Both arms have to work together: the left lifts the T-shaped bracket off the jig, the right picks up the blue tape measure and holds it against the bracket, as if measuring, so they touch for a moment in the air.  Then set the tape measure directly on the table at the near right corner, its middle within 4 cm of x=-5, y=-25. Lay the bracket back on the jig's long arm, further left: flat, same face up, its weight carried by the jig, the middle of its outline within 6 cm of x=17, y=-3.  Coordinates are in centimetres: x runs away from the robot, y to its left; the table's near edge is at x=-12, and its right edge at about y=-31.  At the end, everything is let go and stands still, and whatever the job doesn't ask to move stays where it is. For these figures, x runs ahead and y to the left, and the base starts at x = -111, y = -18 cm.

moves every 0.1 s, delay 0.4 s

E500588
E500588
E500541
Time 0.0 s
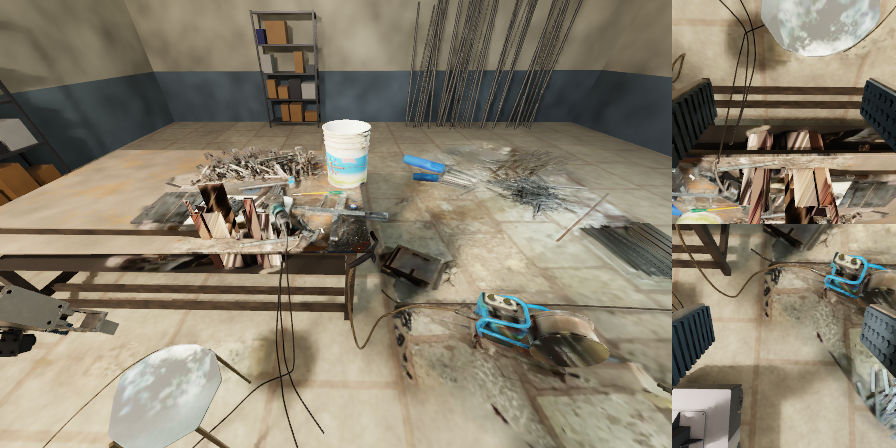C539 R629568281499583556600500502076e642500175 L384610304499596529400499499077e350584266 E500540

E500507
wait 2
B504497503
B509495506
B513492509
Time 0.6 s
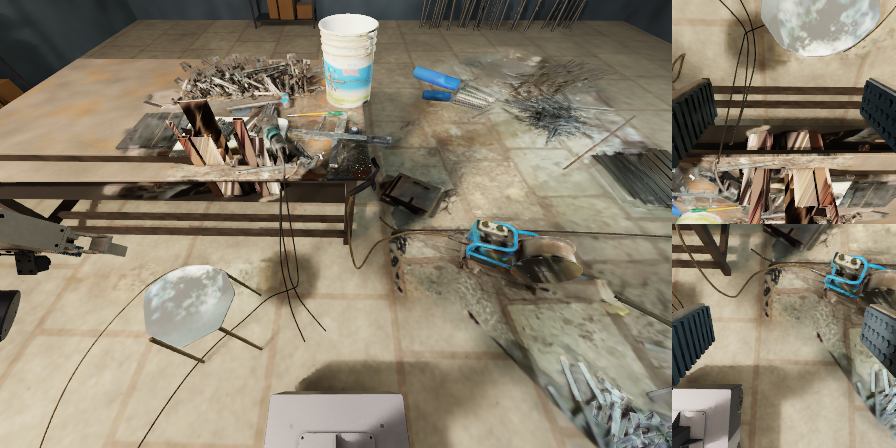C556 R629564279499583556600500501076e643496174 L384605303499596529400499499077e351579264 E500556

B516491511
B517490512
B518490513
B518490513
B518490513
B518490513
B517490513
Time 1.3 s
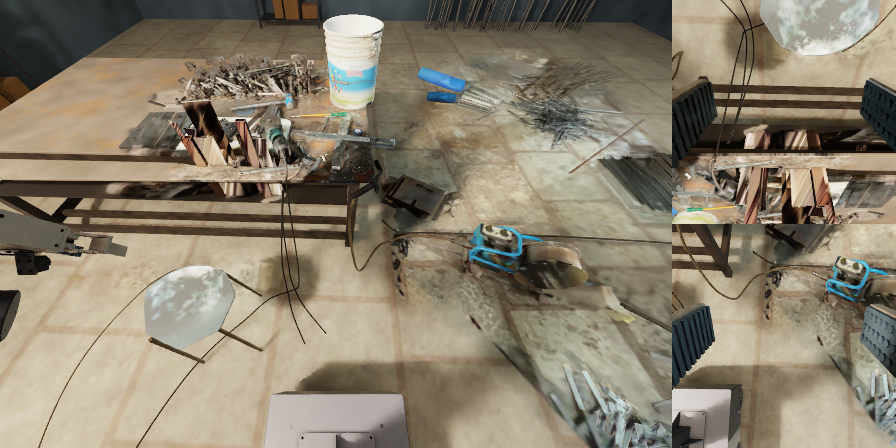C556 R629564279499583556600500501076e642496173 L384605303499596529400499499077e350579264 E500556

B517490513
B517490513
B517490513
B518490513
B518490513
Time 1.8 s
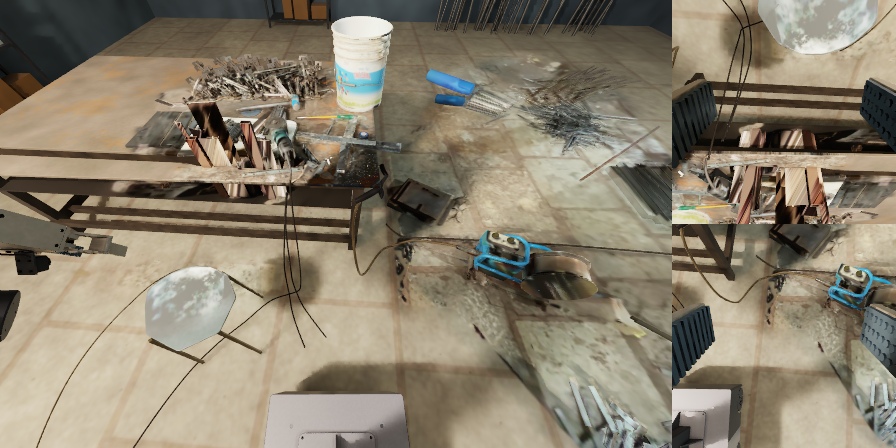C556 R629564279499583556600500501076e642496173 L384605303499596529400499499077e350579264 E500556

B518490513
B518490513
B517490513
B517490513
B517490513
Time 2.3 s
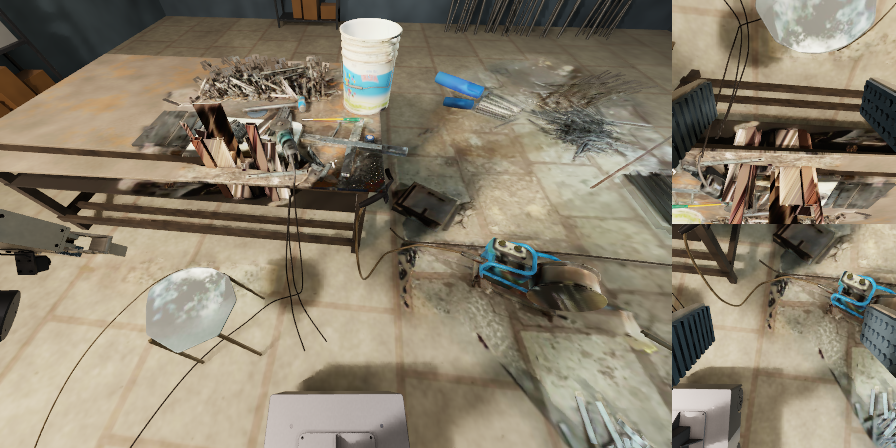C556 R629564279499583556600500501076e642496173 L384605303499596529400499499077e350579264 E500556

B517489513
B517489513
B518489513
B518490513
B518490513
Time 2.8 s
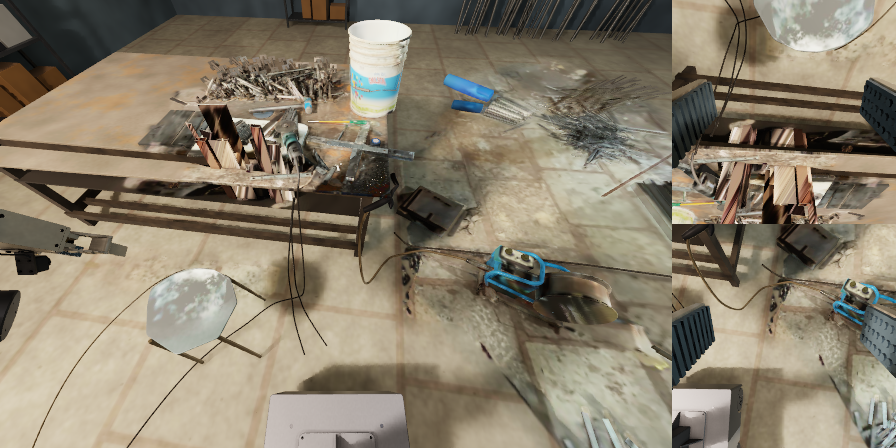C556 R629564279499583556600500501076e642496173 L384605303499596529400499499077e350579264 E500556

B518490513
B517490513
B517490513
B517490513
B517490513
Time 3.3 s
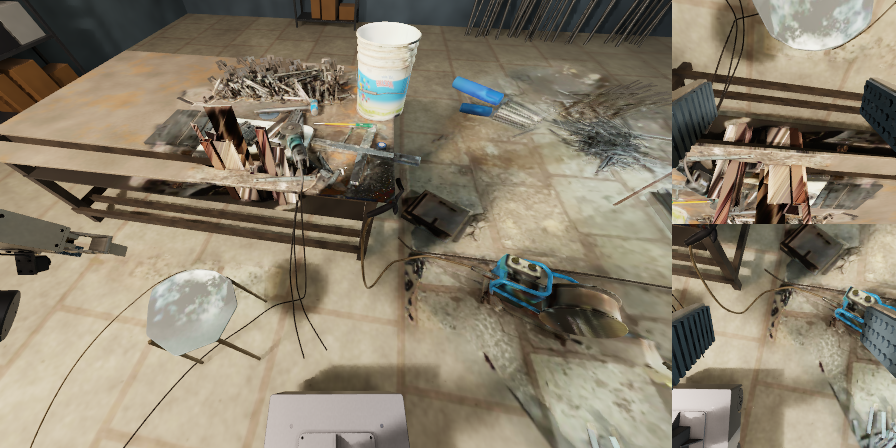C556 R629564279499583556600500501076e642496173 L384605303499596529400499499077e350579264 E500556

B517490513
B517489513
B518489513
B518489513
B518490513
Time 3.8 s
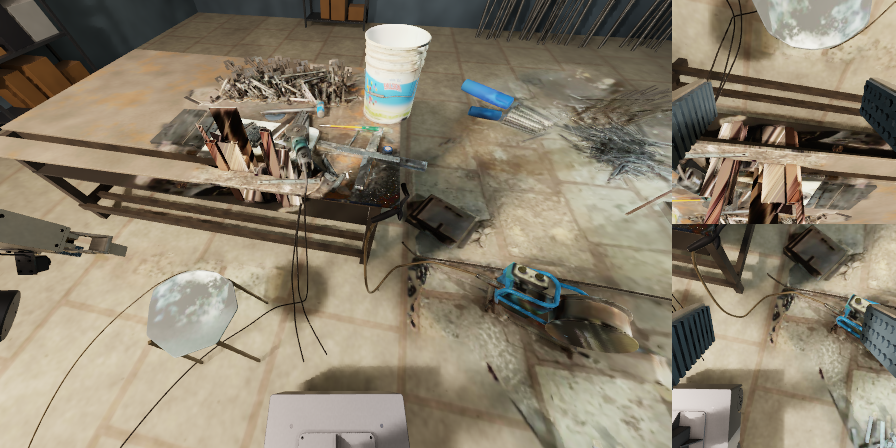C556 R629564279499583556600500501076e642496173 L384605303499596529400499499077e350579264 E500556

B518490513
B517490513
B517490513
B517490513
B517490514
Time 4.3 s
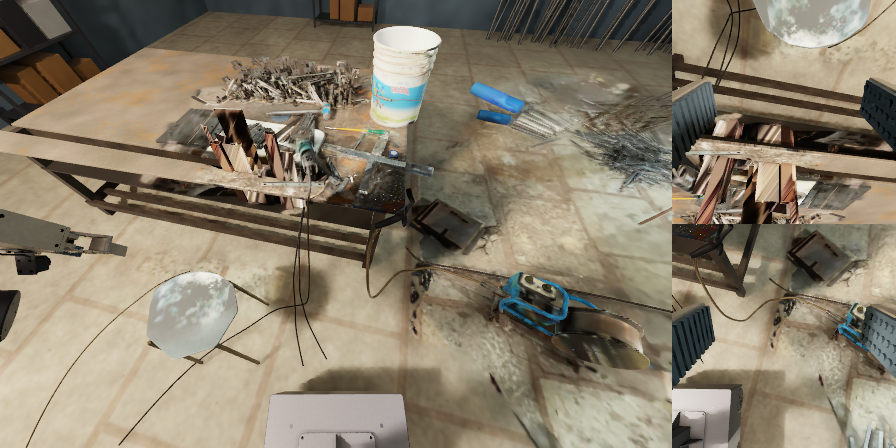C556 R629564279499583556600500501076e642496173 L384605303499596529400499499077e350579264 E500556

B517489513
B517489513
B517489513
B517490513
B518490513
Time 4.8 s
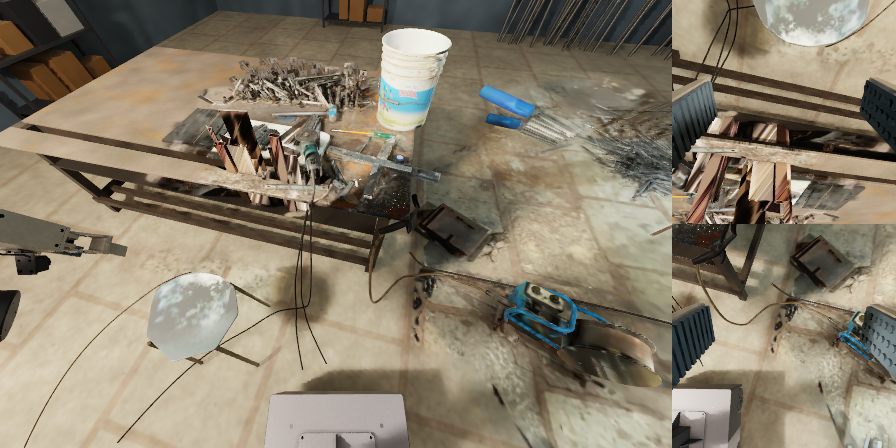C556 R629564279499583556600500501076e642496173 L384605303499596529400499499077e350579264 E500556

B518490513
B518489514
B517489513
B517489513
B517490513
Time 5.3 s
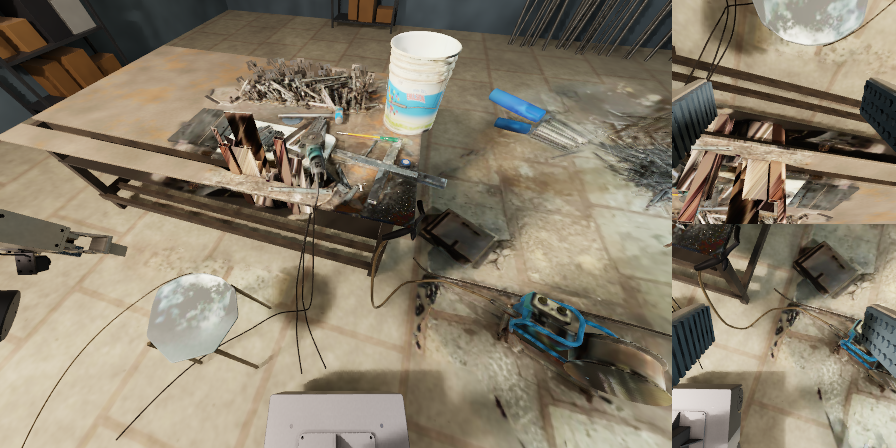C556 R629564279499583556600500501076e642496173 L384605303499596529400499499077e350579264 E500556

B517490513
B517490513
B517490513
B517489513
B517489513
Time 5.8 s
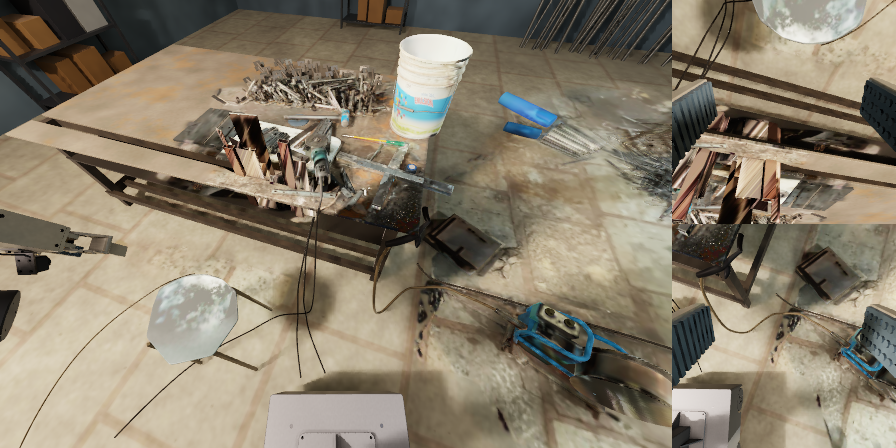C556 R629564279499583556600500501076e642496173 L384605303499596529400499499077e350579264 E500556

B517489514
B518489514
B518490513
B518490513
B517490513
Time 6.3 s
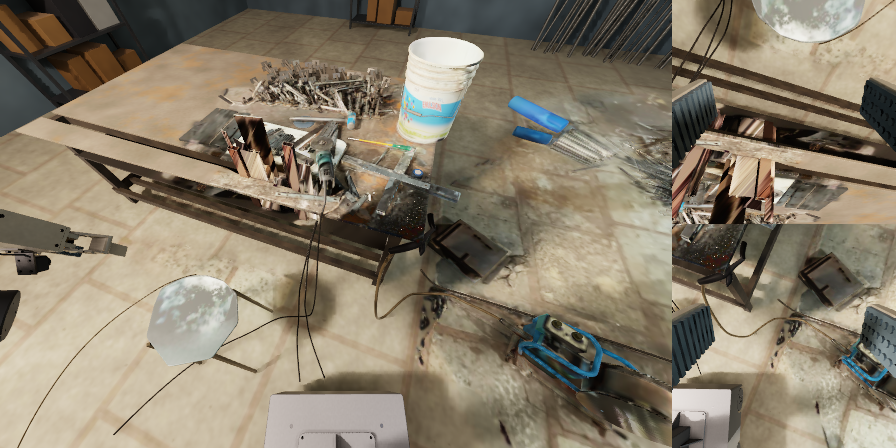C556 R629564279499583556600500501076e642496173 L384605303499596529400499499077e350579264 E500556

B517489513
B517489513
B517489513
B517489513
B517490513
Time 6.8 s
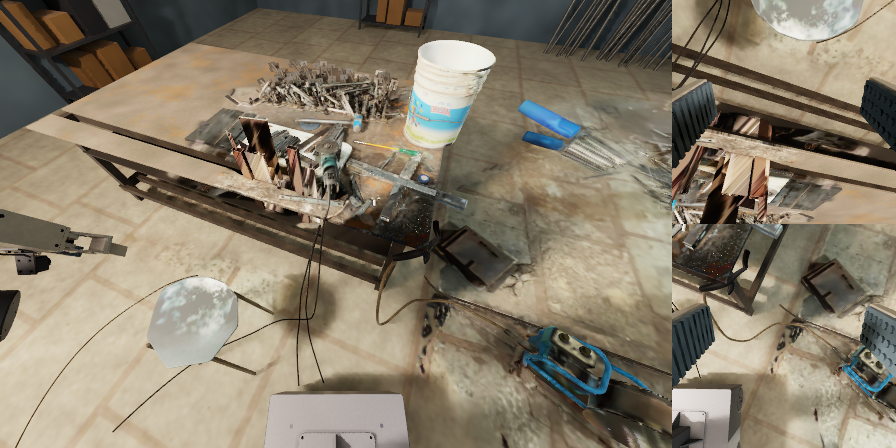C556 R629564279499583556600500501076e642496173 L384605303499596529400499499077e350579264 E500556

B517490513
B517490513
B517489513
B517489513
B517489513
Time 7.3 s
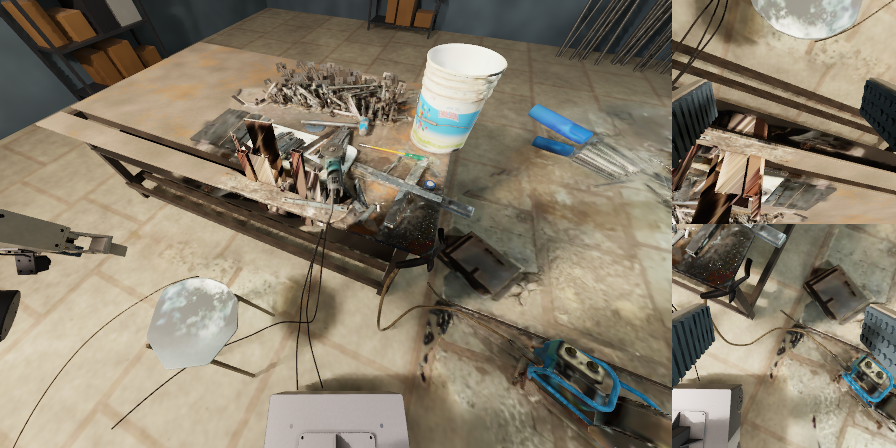C556 R629564279499583556600500501076e642496173 L384605303499596529400499499077e350579264 E500556

B517489513
B517489514
B517490514
B517490513
B517490513
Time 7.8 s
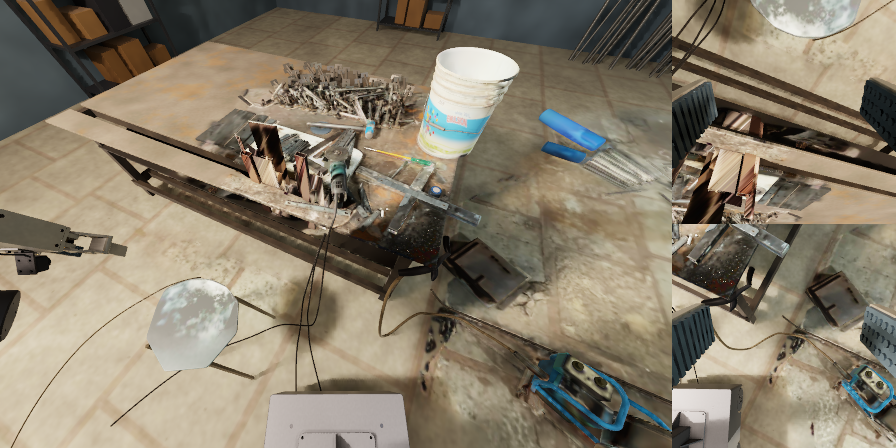C556 R629564279499583556600500501076e642496173 L384605303499596529400499499077e350579264 E500556

B517489513
B517489513
B517489513
B517489513
B517489513
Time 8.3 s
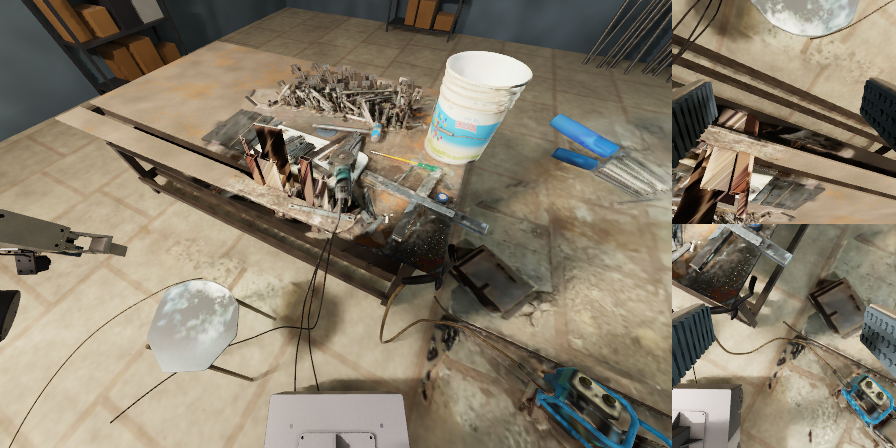C556 R629564279499583556600500501076e642496173 L384605303499596529400499499077e350579264 E500556

B517489513
B517489513
B517490513
B517490513
B517490513
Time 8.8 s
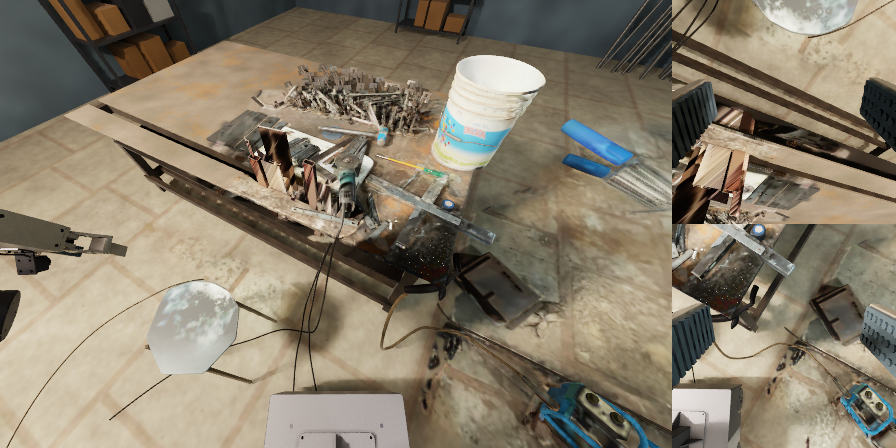C556 R629564279499583556600500501076e642496173 L384605303499596529400499499077e350579264 E500556

B517489513
B517489513
B517489513
B517489513
B517489513
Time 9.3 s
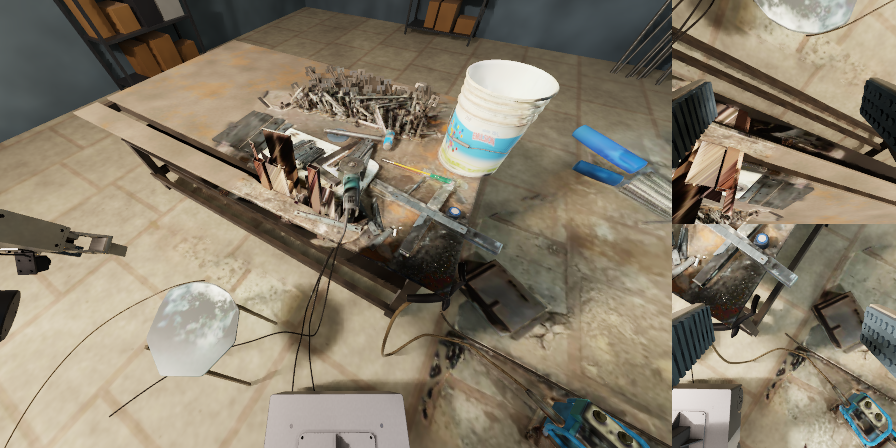C556 R629564279499583556600500501076e642496173 L384605303499596529400499499077e350579264 E500556

B517489513
B517489513
B517490513
B517490513
B517490513
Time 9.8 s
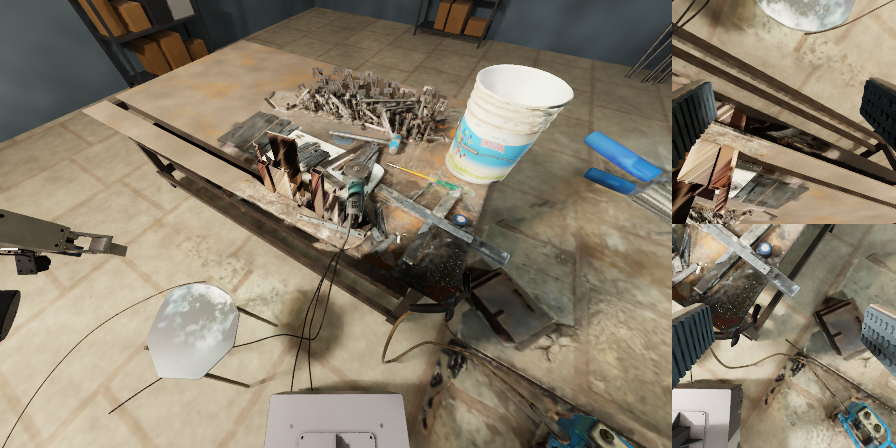C556 R629564279499583556600500501076e642496173 L384605303499596529400499499077e350579264 E500556

B517490513
B517490513
B517490513
B518490513
B513493510
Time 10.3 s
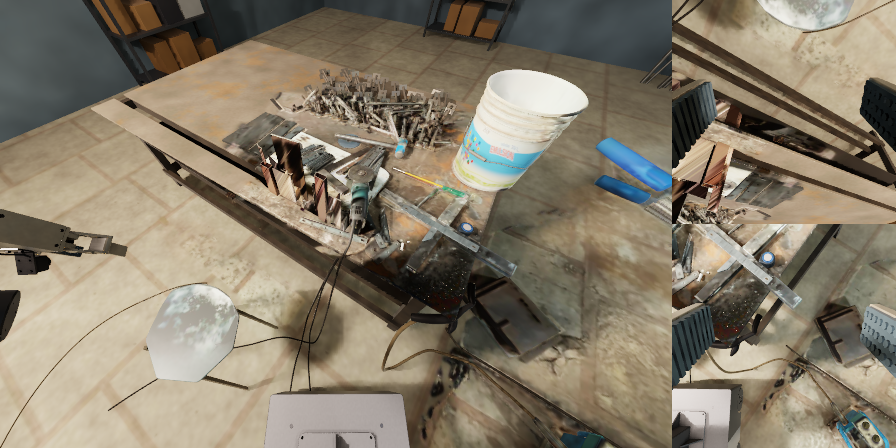C556 R629564279499583556600500501076e642496173 L384605303499596529400499499077e350579264 E500556

B509495506
B505498504
hold
hold
hold
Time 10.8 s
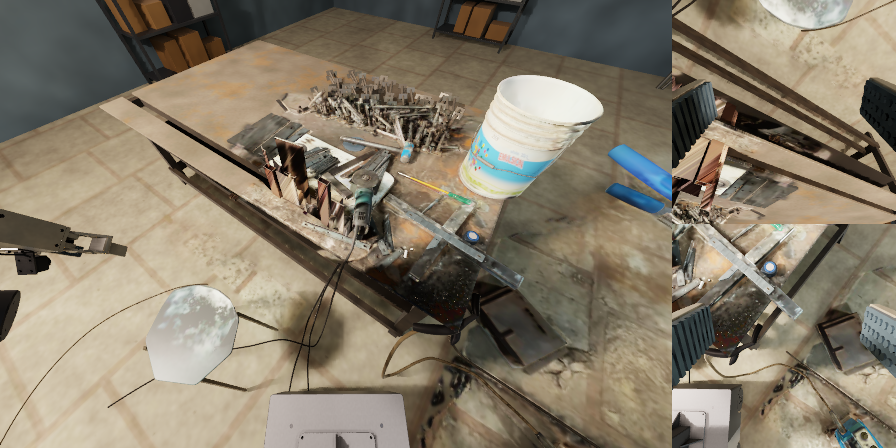C556 R629564279499583556600500501076e642496173 L384605303499596529400499499077e350579264 E500556

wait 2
R501500501e500499501
R504500503499502499500e499496505
R508500506499504498500e499493510
R511499511498504497500e498490515
R513499514497505496500e497487522
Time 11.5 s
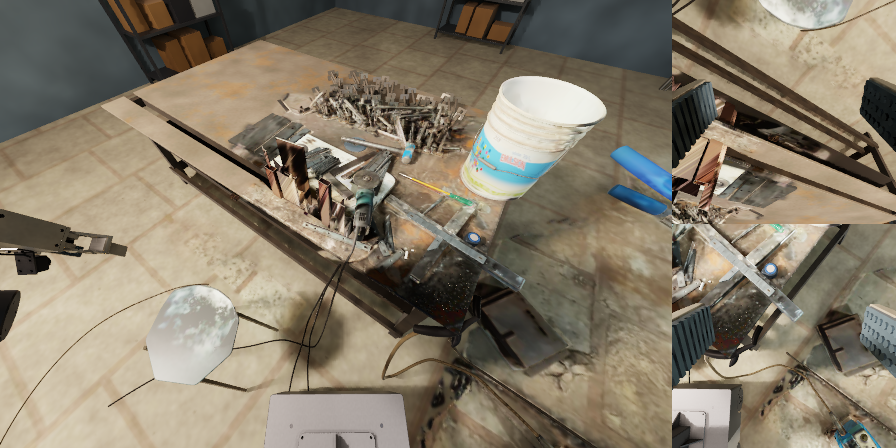C556 R629564279499583556600500501076e642496174 L384605303499596529400499499077e350579264 E500556

R515500517498507496500e497486526
R516501521498508495500e497485530
R517502525497508494500e496485537
R516503529498508494500e496486542
R514505532499508494500e495489545
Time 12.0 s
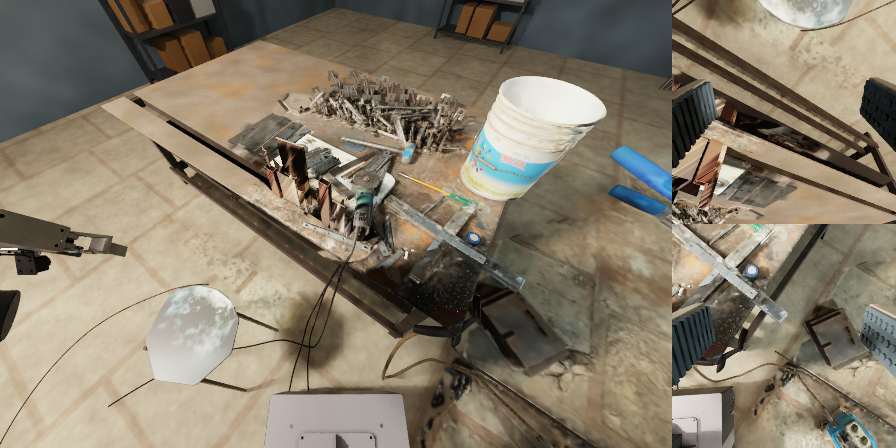C556 R635564285508584553600495493076e641491182 L384605303499596529400499499077e350579264 E500556

R512508536499507494500e495491550
R510512540499507494500e495495555
R506517542500507494500e495500558
R502522544500505495500e494505559
R498527545501504496500e494511559
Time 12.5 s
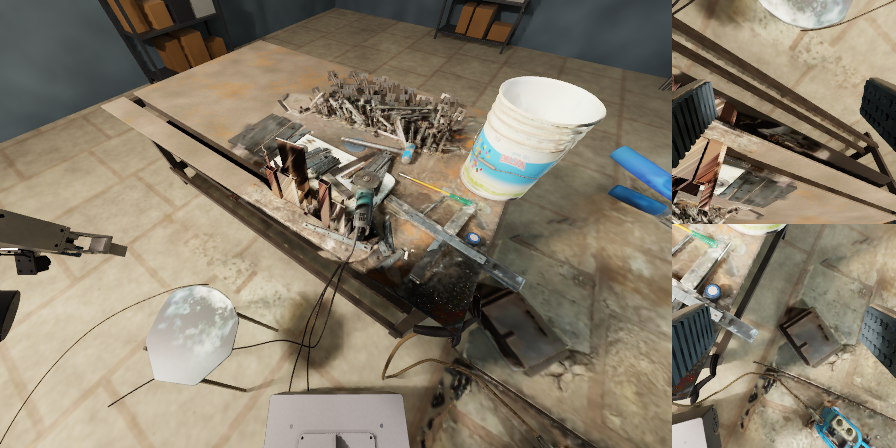C556 R644565301526584548596483477076e639484204 L384605303499596529400499499077e350579264 E500556

R494533545502504497500e495517559
R490540544502504499500e495523558
R486546541502503500500e494529556
R483551537502502501500e495534552
R481555533502503502500e495539548
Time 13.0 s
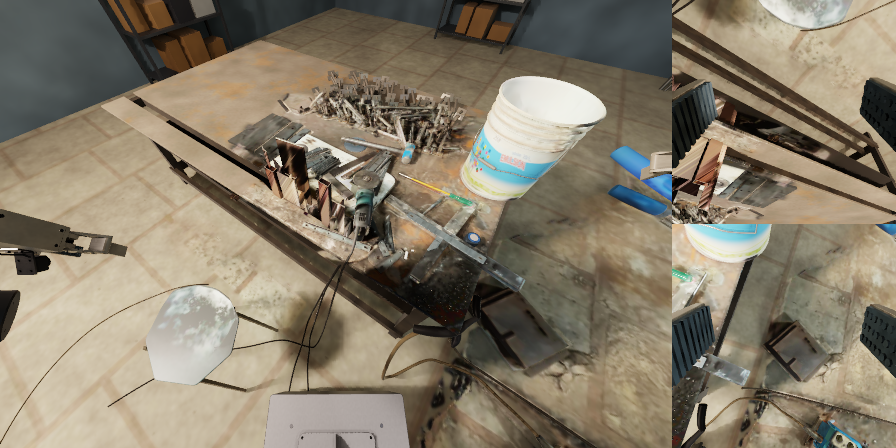C556 R645575326540579546590475465076e636487235 L384605303499596529400499499077e350579264 E500556

R480559527502503503500e495542544
R478562522502502505500e495544538
R477563516502502505500e496546533
R478563510502503505500e496547528
R479561505501503506500e496546522
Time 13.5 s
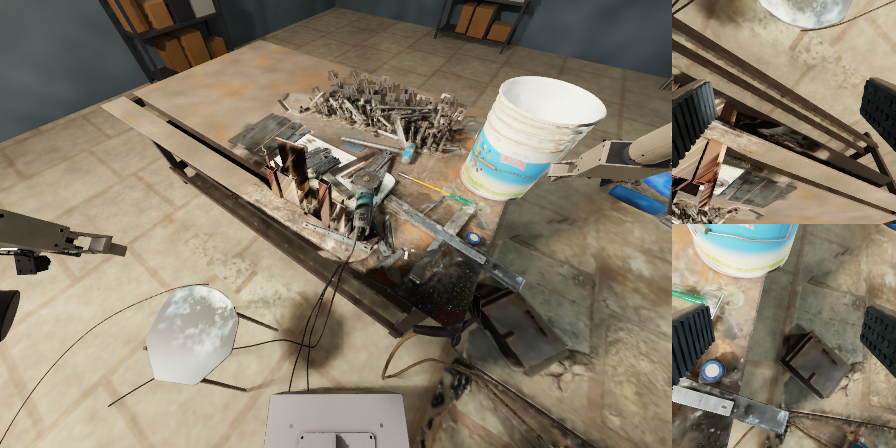C556 R636602348542577548588479458076e632505264 L384605303499596529400499499077e350579264 E500556

R480558500500503506500e497544517
R481555496500503506500e497542513
R483550494500502505500e497538509
R486543493500502505500e497534506
R488536492500503504500e498528504
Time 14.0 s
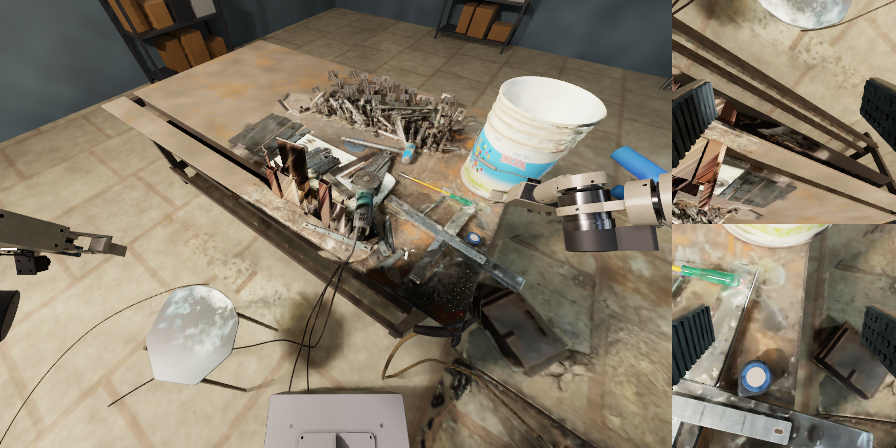C556 R624635355536579550588490453076e630530280 L384605302499596529400499499077e350579264 E500556

R491529493500502503500e498523503
R493521494500501503500e499516501
R497512496e500509500
R499504499e499504500
hold
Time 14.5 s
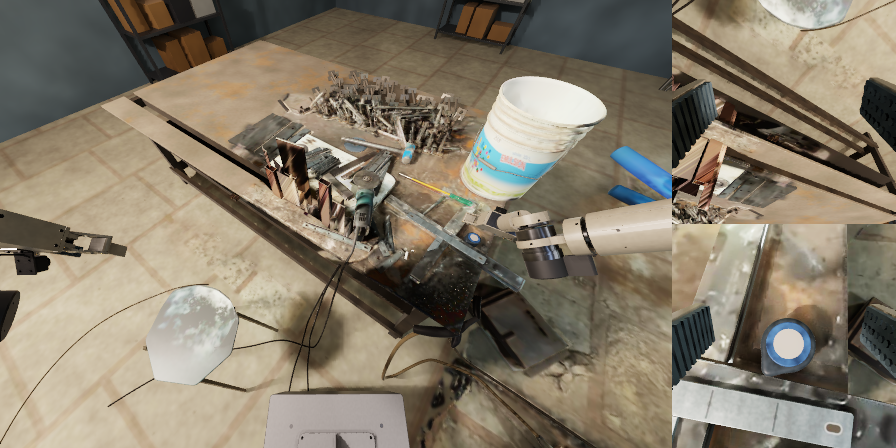C556 R616658352531582549586498448076e628548284 L384605302499596529400499499077e350579264 E500556

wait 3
R502503499500501500500
R505506499
R504507500500502500483
R503506500500503500483
R502506500500502500488
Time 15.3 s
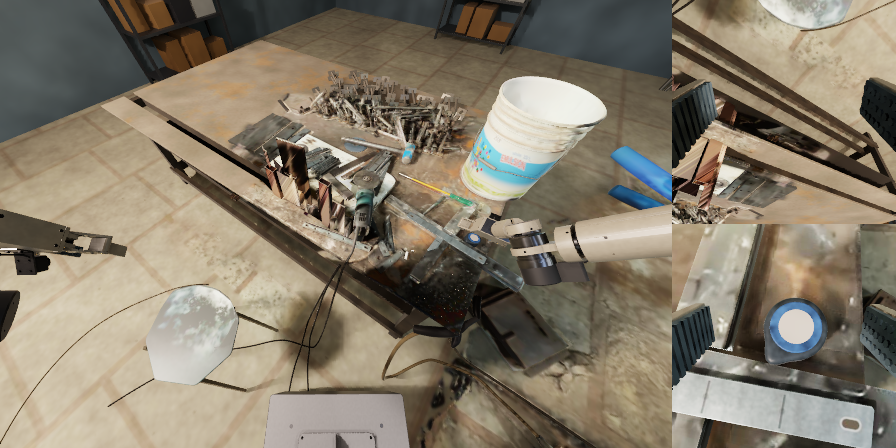C556 R614663351530582548585500447076e628552285 L384605302499596529400499499077e350579264 E500556

R501507500
R500510499
R500513499
R500514500
R500513500
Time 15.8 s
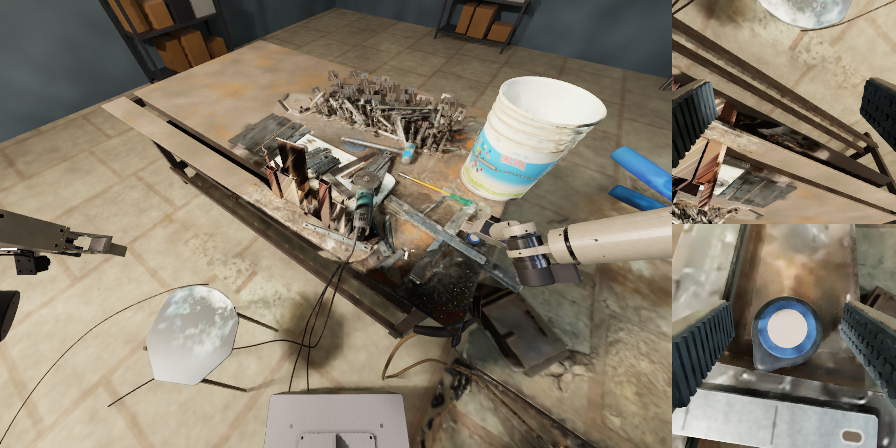C556 R616666351532582547583500445059e627555285 L384605302499596529400499499077e350579264 E500556

R500508499
R500504499
R500502500500501500460
R500501500500501500460
R500500500500500500460
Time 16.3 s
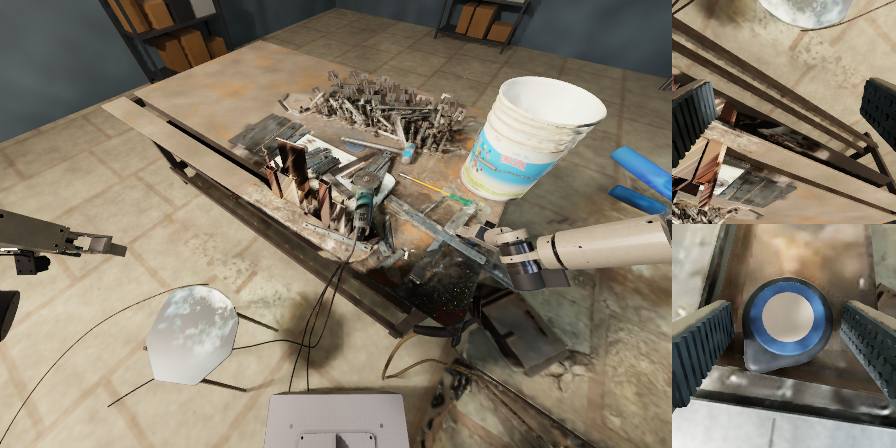C556 R616673351532582547583500445059e626560285 L384605302499596529400499499077e350579264 E500556

R500500500500500500460
R500500500500500500460
R500500500500500500460
R500494500
R500488500
